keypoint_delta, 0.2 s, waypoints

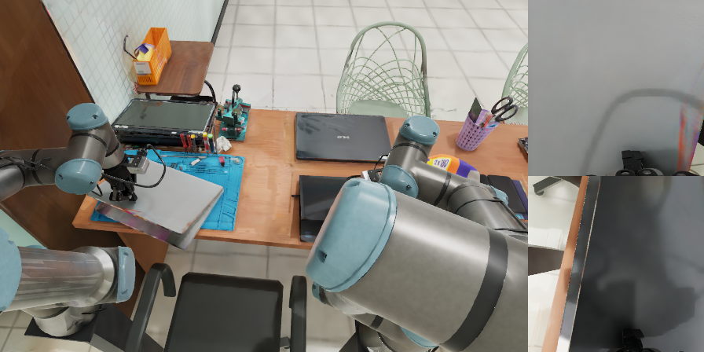R 327 798 508, 0 100 0, -15 0 99, 0. L -382 794 546, 0 100 0, -12 0 -99, 0. Camera 887, 0 79 62, 100 0 0

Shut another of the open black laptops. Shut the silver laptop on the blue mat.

R498542488499500498502500498 L496542491499501504503501494
